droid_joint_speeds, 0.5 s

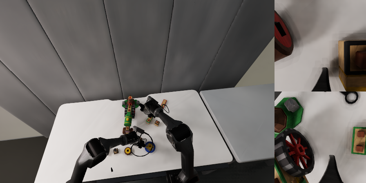R joints 20 115 -87 -7 47 69, 451 -146 142, 37 2 -93, -65 -71 -28, 44. L joints -55 125 -79 21 35 -37, 275 -56 17, 21 -12 -97, -56 -83 -2, 53. Camera -75 -47 1007, 65 -4 -76, -9 -100 -3

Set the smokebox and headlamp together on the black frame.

[0.00, 0.00, 0.00, 0.00, 0.00, 0.00, 0.54, 0.00, -0.01, 0.00, 0.00, 0.00, -0.01, 1.00]
